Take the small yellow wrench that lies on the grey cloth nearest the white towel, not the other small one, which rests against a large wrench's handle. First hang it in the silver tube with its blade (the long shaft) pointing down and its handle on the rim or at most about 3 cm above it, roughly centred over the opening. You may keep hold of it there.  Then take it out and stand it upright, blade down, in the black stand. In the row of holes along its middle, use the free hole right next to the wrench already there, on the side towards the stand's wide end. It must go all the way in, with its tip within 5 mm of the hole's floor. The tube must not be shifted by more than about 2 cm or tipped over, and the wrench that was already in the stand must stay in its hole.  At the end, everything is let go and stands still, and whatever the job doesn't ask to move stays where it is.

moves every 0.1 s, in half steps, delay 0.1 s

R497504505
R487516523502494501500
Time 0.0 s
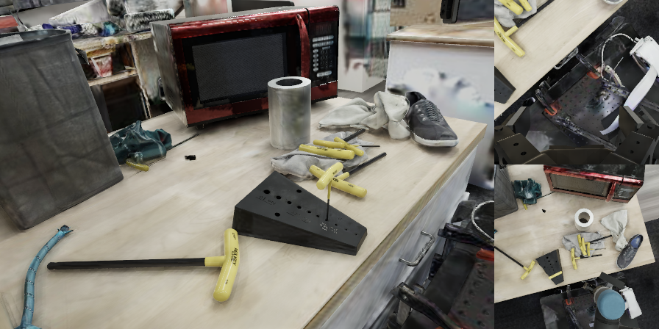C529 R580521373503600497600497506085

R471536546502486504500
R454560573505476507500
R437586598507468508500
R422612615507460511500
R410636624509454512500
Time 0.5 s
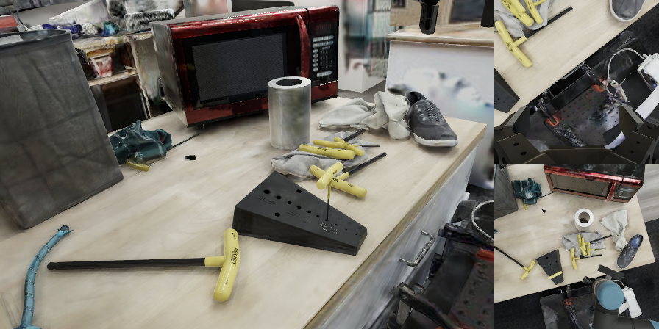C529 R574528383500600500599500516085

R406656623511450513500
R404670618512446511500
R407676606514446512500
R413676591513446510500
R421668572513450510500
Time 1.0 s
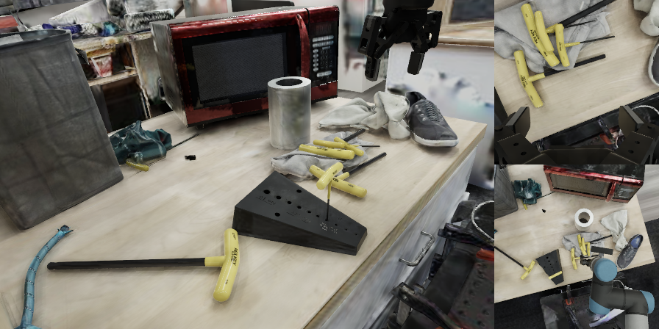C529 R559551402492600506591505541085

R434652554511456509500
R447628536509462508500
R462598522506472506500
R476566509503482502500
R487540502502490501500
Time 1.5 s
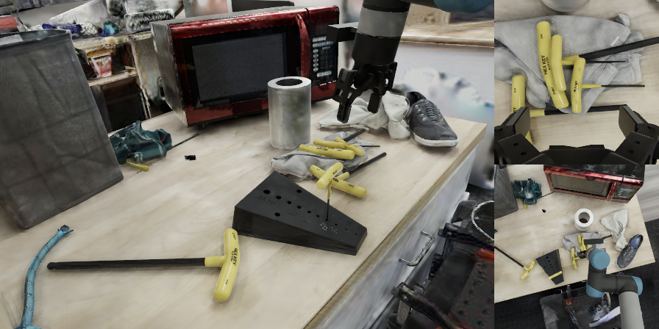C529 R551570410487599509581505559085

R495524497
R499516495
R500512496
R501510494
R501508494
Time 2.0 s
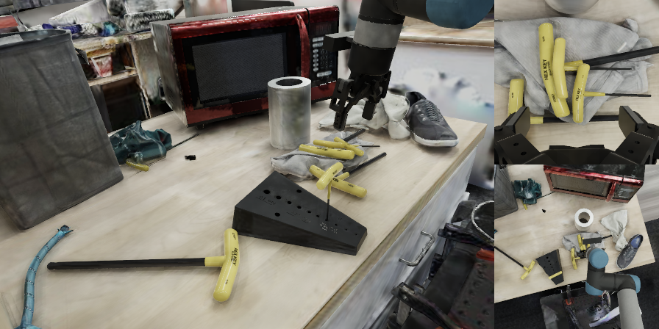C529 R550572410486599510580505560085

R500504496
R500502496
hold
hold
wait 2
R500500512492502502460
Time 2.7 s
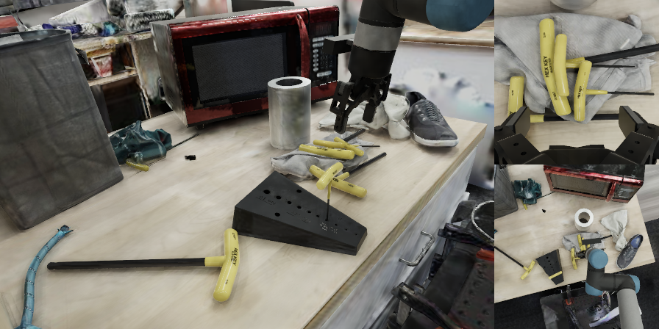C529 R550573409487599509579505561085

R500500521483506506460
R501502531477508508460
R500502528478508506490
R501502531477508508460
R501502531478508506468
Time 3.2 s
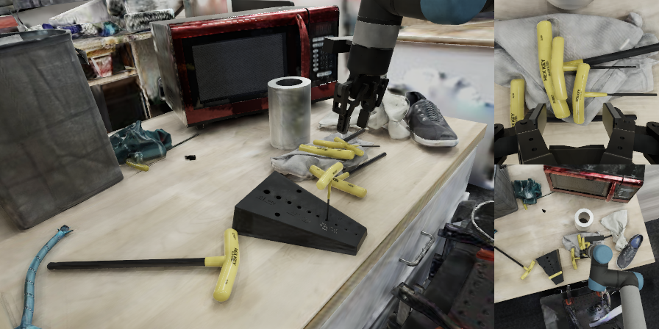C529 R550574412484599500581513557045

R501502531478508506478
R501502531480506507478
R501502526483506506492
R499504522485504505500
R498508520488504505500
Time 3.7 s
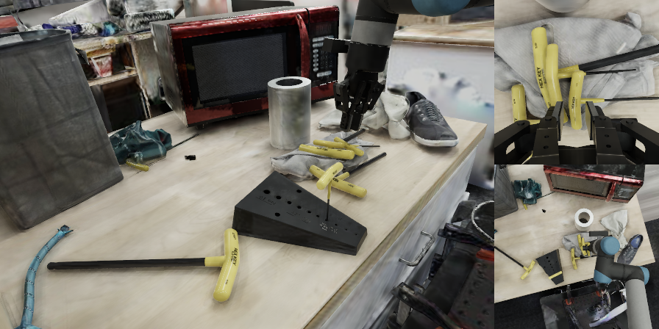C529 R550574415481598490582521553023

R497510517491504504500
R496512514492504502500
R497512512495502501500
R497510512
R497508510
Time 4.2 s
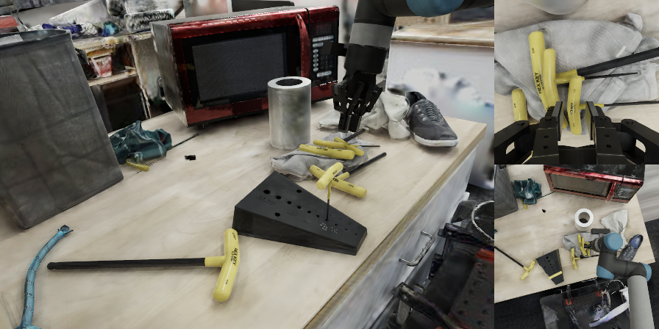C529 R550576416479597486583525551023

R498508508
R499508506
R499506506
R497506505
R497506505
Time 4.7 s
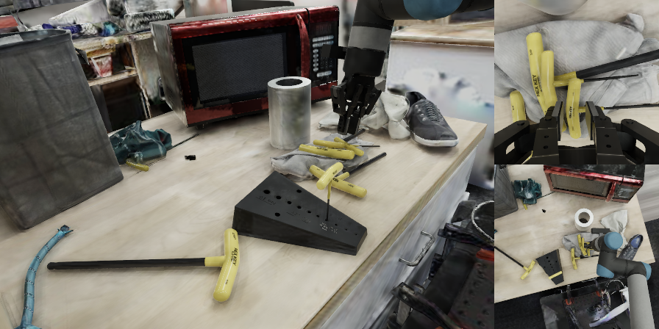C529 R549577417479597485583525550023

R497508505
R497508505
R498508503
R496508502
R496508502
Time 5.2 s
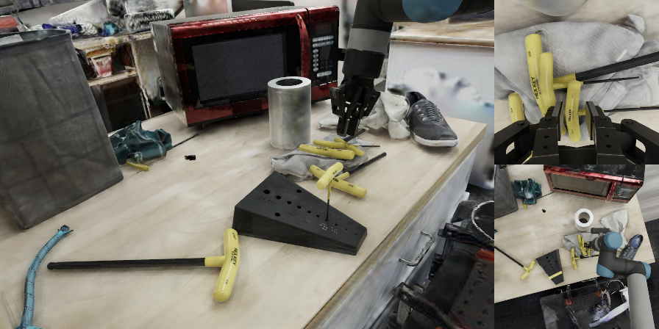C529 R549578417479597486583525550023

R496510502
R497510501
R499508502
R499506502
hold
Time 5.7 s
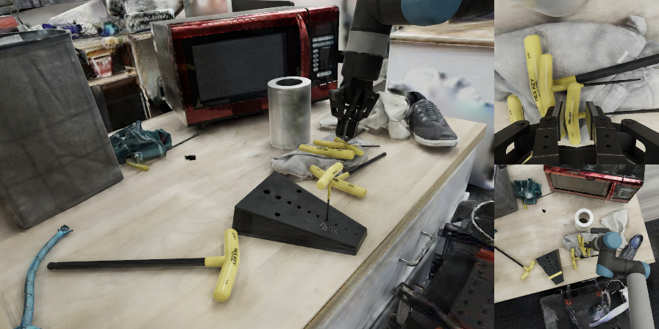C529 R549579417479597486583525550023

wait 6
R500500500
R498502499
R498504499
R498506499
R498508499
R497508501
R497508501
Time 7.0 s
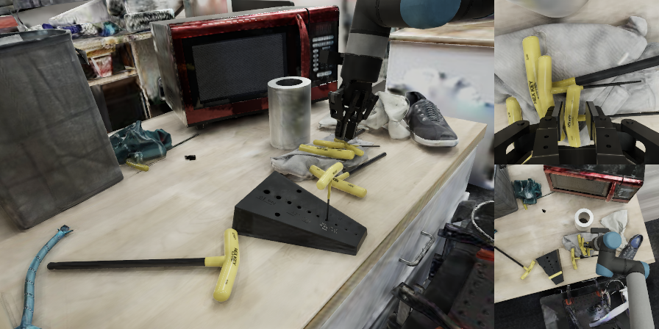C529 R548580417479597486583525550023

R497508501
R498508499
R498508499
R498508499
R498508499
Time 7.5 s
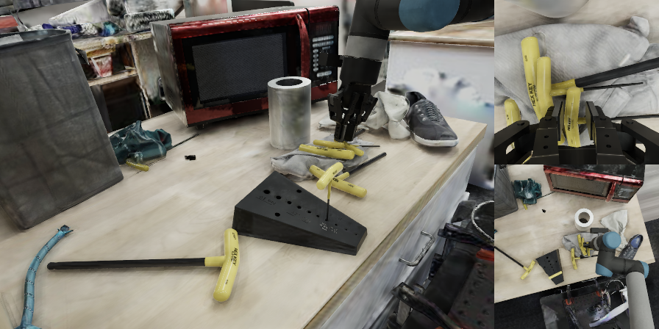C529 R548582417479597486583525550023

R498508499
R498506499
R498508499
R500508500
R500508500
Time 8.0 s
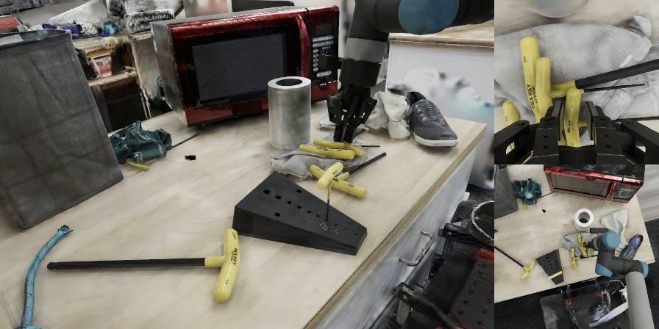C529 R548583417479597486583525550023

R502508501
R502508501
R502506501
R502504501
hold
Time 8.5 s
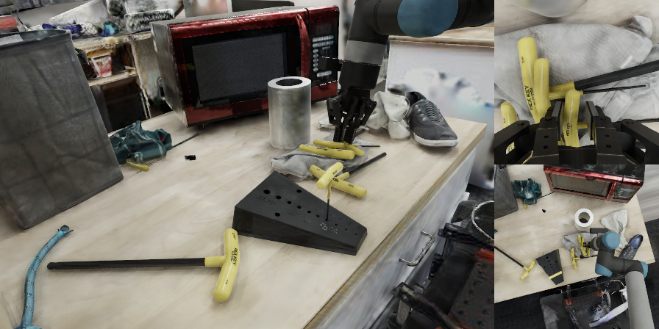C529 R548584418479597486583525550023

hold
hold
R502500501499500502477
R502500501499500502477
R500500500499500502477
hold
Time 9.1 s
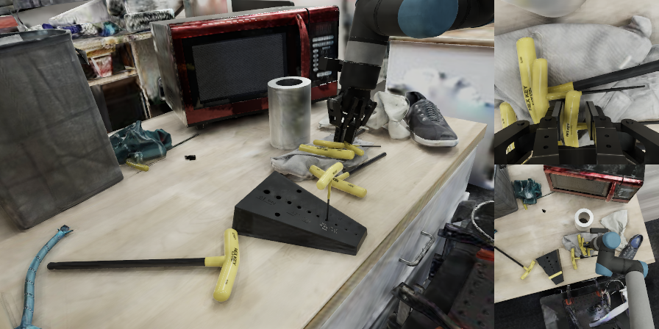C529 R548584418479597486583526550013

R500500500498500499487
R501500498498500499487
R501500498498500499487
hold
hold
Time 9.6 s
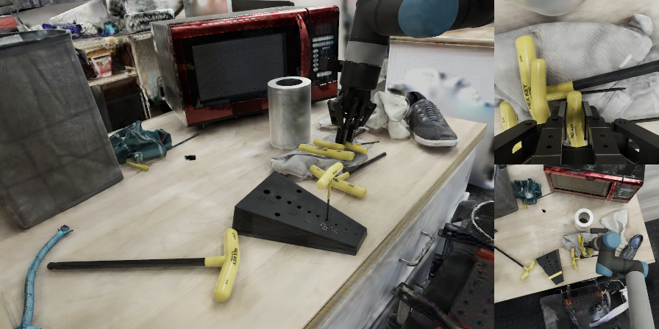C529 R548584417479597485583526550013

hold
hold
R499478502
R499456502
R494408506495506513490
R490366510488512528490
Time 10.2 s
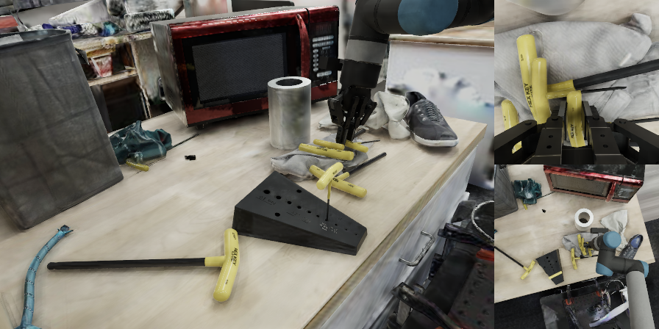C529 R548581417479596484583526550013

R477336524481516542490
R468318535476520551490
R470354531481516542490
R462354545480516544490
R453354558479518545490
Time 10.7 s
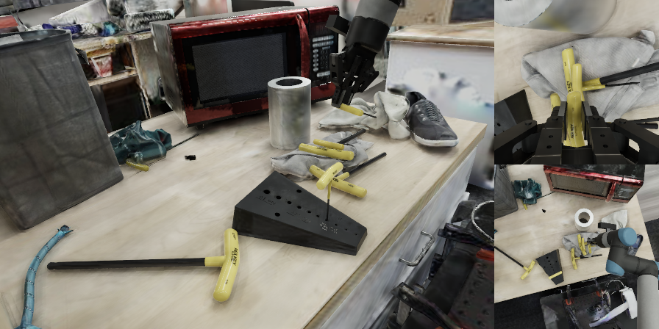C529 R544559421458588477579548539013

R438348575477520549490
R450380563482516540490
R442378573481516542490
R435384580480518544490
R426382592477518549490
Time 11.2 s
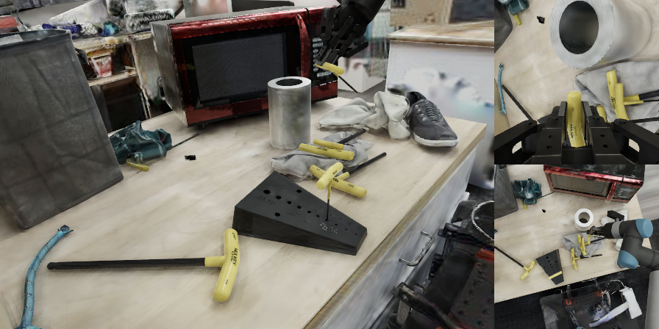C529 R536540431438573472569568526013

R424388595474520554490
R424396595473522556490
R435412585472522557490
R443426575472522557490
R456444560469522558490
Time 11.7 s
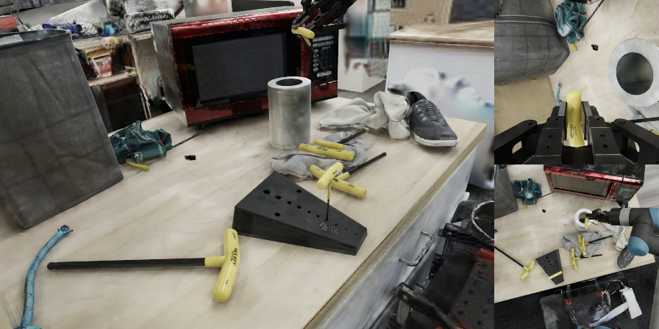C529 R525525444418549471549587508013

R466456547469524558490
R479470532477518544490
R488482521485514530490
R496490511493508517490
R499496506495504509490
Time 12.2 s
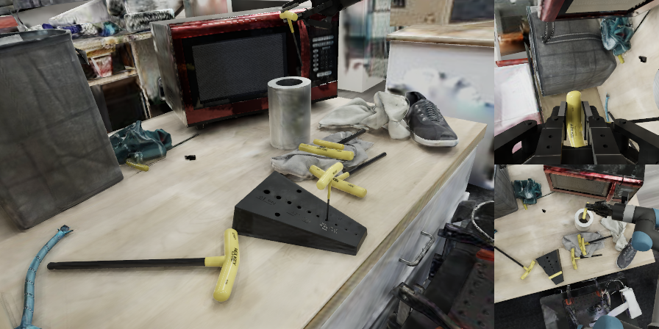C529 R521519449406525475527596493013

hold
hold
hold
hold
hold
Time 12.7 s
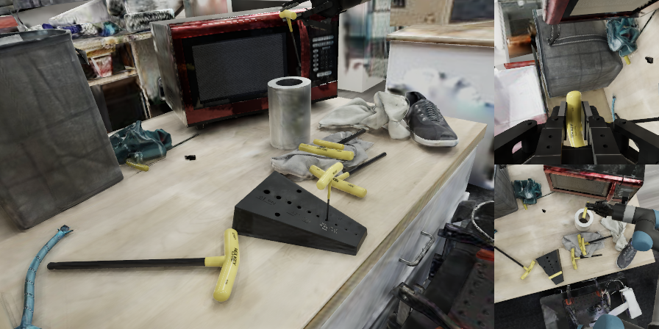C529 R521519450406522475525596492013

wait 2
R497508501502502501490
R491522499502506508490
R487534495504510514490
R486536492503510515490
R487530490502508513490
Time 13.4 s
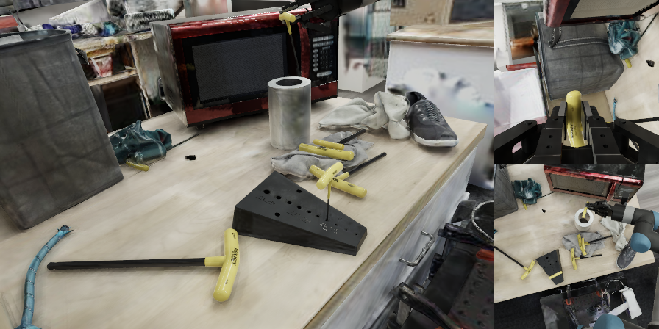C529 R520522450404519478522597492013

R492520491499504509490
R495512493
R497506494
R496504495
R498504496
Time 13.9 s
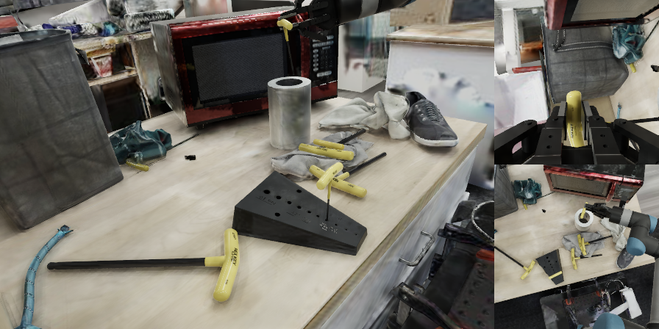C529 R519524449403516480518598492013

R498504496
hold
hold
hold
R507546504
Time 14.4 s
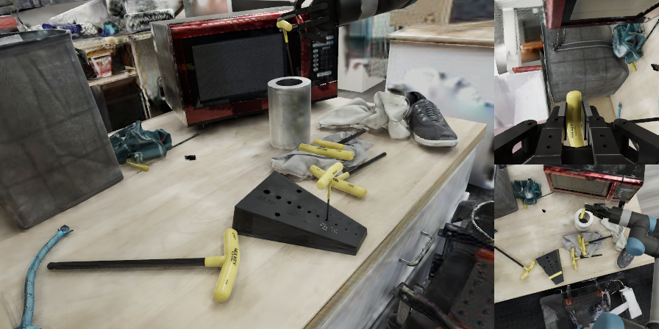C529 R519524449403516480518598492013

R521630508
R529672505
R528652504
R520610502
R513564501
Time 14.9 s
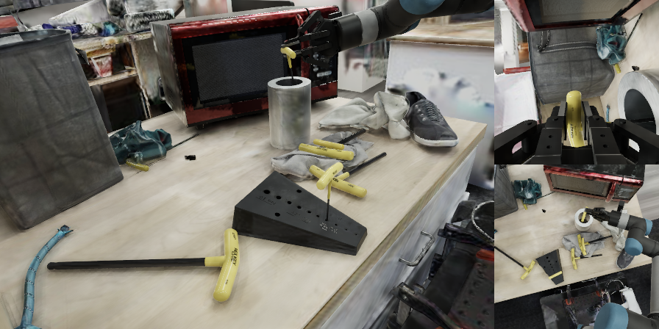C529 R522542449403515479517598491013

R508532502
R506514501
R505506503
R503502502
hold
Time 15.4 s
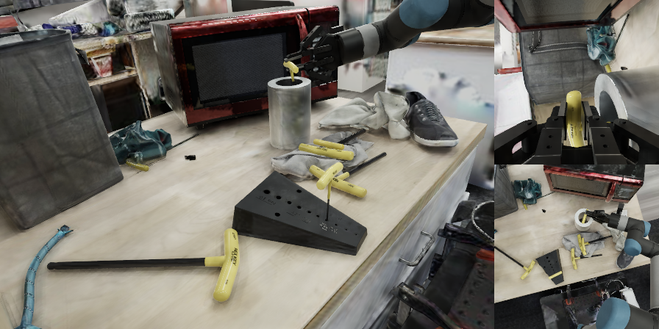C529 R523547449403516480518598492013

hold
hold
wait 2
R499498497505500484514
R500498496509500468506
R499496495513500454508
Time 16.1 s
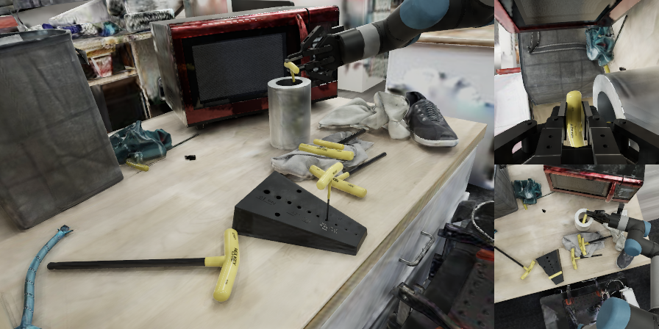C529 R523547449404519480521598493013

R499496495516500444508
R499494497517500438500
R498494499518500437500
R498494499519498435500
R498492499521498436500
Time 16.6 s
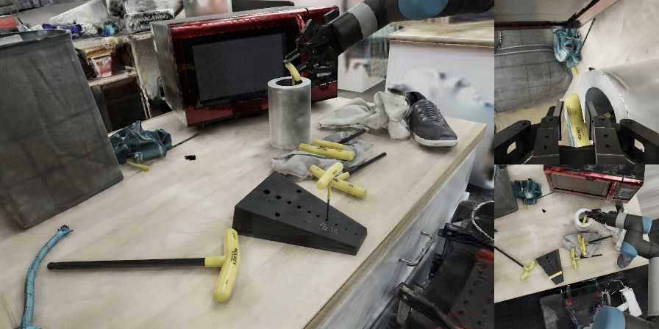C529 R523548448414548481549587500021

R499492497520498438500
R499490495520498442500
R499490495516498452500
R499490495514498455505
R497490494513498461505
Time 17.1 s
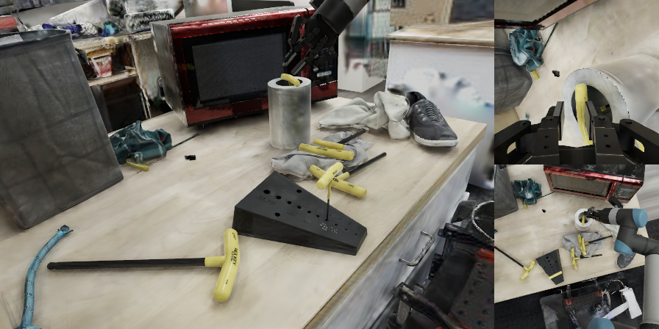C529 R523548448433573486573568507021

R498490492512500463505
R498490492510500467505
R498490492509500468500
R497490494510498471500
R497490494510498471500
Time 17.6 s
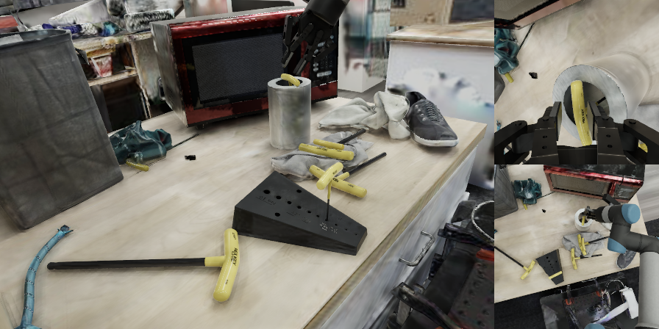C529 R523548446448585489584553511026

R497490494510498471500
R499490495508498474500
R499490495508498474500
R499490495508498474500
R497490494509498473500
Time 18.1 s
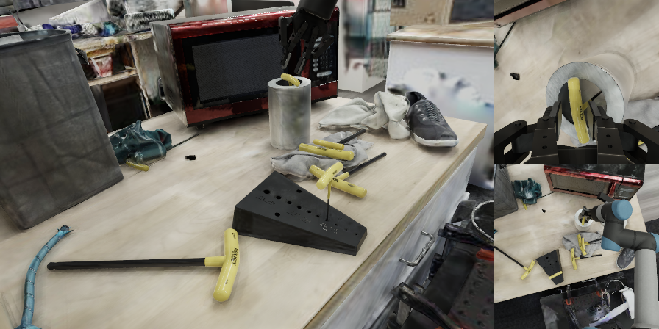C529 R523548446461592492591540513026

R497490494509500473500
R497492494507500476500
R498494496506500482500
R498496496503500490500
R497498498
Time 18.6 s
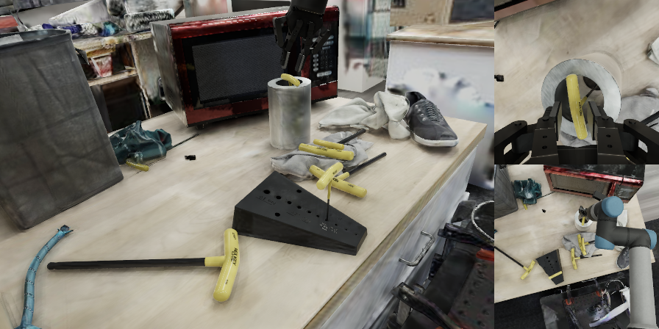C529 R523547445472596496595528514026

R498498499
hold
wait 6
R498514496500488496500
R494538490503468488500
R494552487503458483500
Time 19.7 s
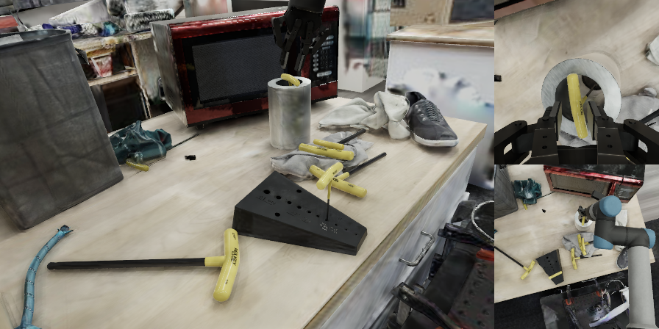C529 R523548444473596496595527517026

R494546490504464486500
R495534493502474489500
R498520496501484494500
R499510497502492497500
R500504500
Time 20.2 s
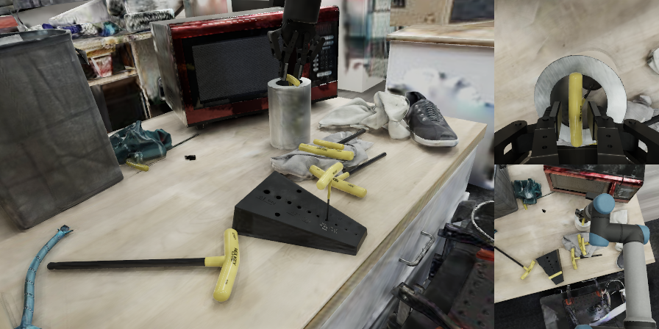C529 R522553443480598493592521532026

hold
hold
hold
hold
hold
R501502498500500500474
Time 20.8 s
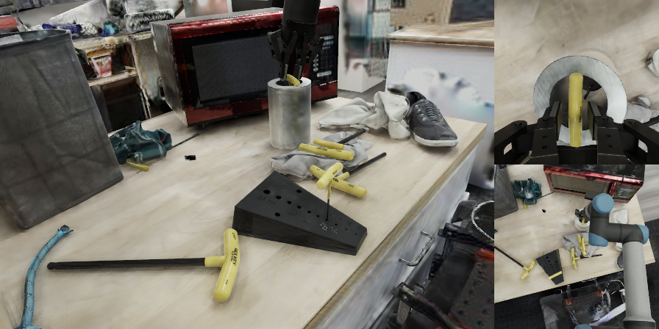C529 R522553443481598494592520533026

R501502498498500499474
R501502498498500499474
hold
R501500498500500500487
R500500500500500500487
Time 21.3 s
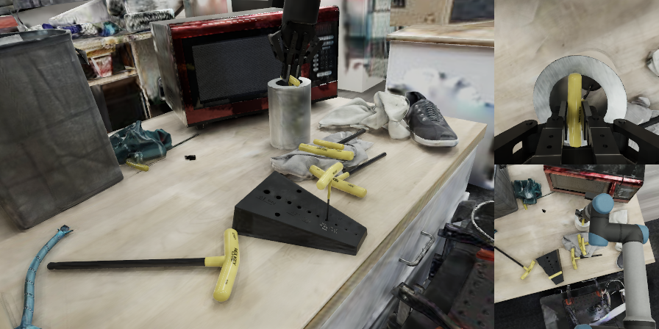C529 R522553443481598494592520533013

R500500500500500500487
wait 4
R500478500499496502490
R500456500499492502490
R498426499498480503490
R498402499497468505490
R497382498497454505490
R497370498496446507490
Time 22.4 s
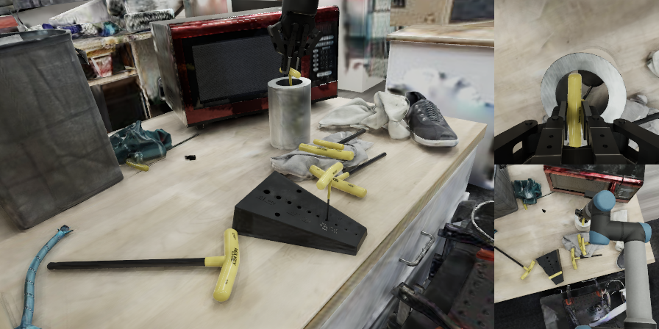C529 R522546442481598490589522541013

R497362494498440508490
R498358487497436510490
R500354472497434510490
R502352457497434510490
R503384463498450508490
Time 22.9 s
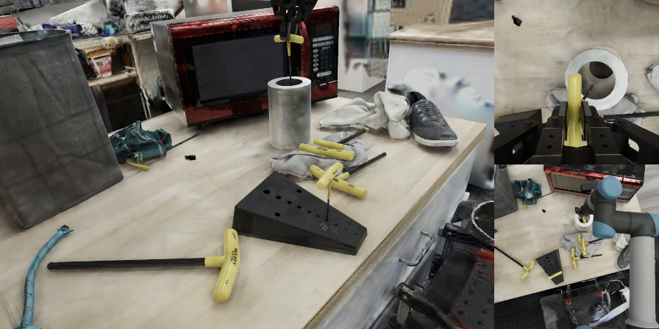C529 R521527440482597481570526566013

R504416470499466506490
R501448482500480504490
R501468491501490503490
R500478496
R499484497
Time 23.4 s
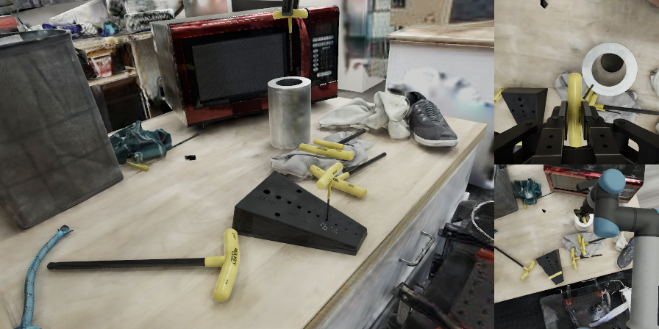C529 R522518437483596477559528575013

R498488499
R498492499
R498496499
hold
hold
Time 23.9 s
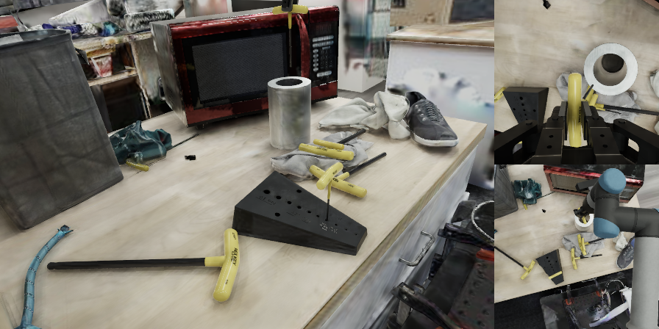C529 R522516436483596478559528576013

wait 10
R499504495500496500490
R493510480500488500490
R484522456503472499490
R475534428503456499490
R468546396505438499490
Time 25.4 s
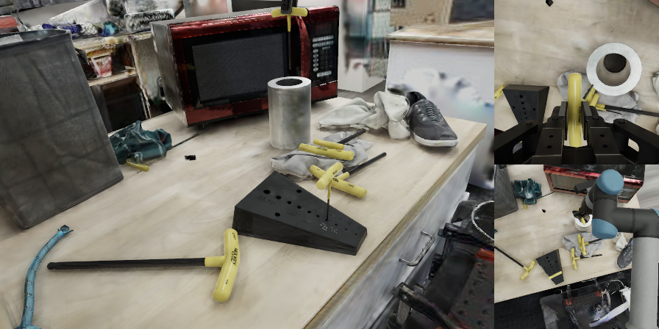C529 R520518433484596477554528580013

R462556365507422500490
R463566340507406500490
R466574319507394500490
R474580305505386499490
R483584294503380499490
